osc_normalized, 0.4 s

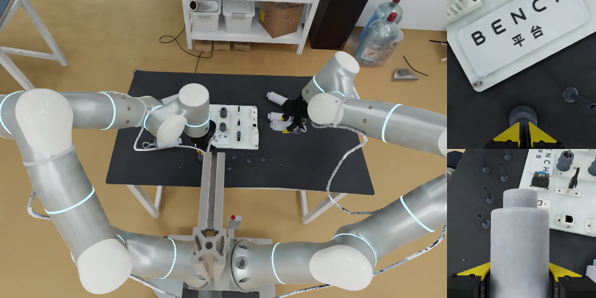R 545 -246 130, -10 37 -92, 98 20 -2, 43. L 443 112 54, -2 2 -100, -50 -87 -1, 6. Camera -95 20 1034, 49 0 -87, 4 -100 3

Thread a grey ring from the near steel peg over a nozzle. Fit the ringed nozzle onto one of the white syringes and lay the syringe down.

[0.037, 0.188, 0.368, 0.472, 0.085, -0.004, 0.33, 0.025, -0.006, 0.595, -0.006, -0.005, -0.001, 1.00]
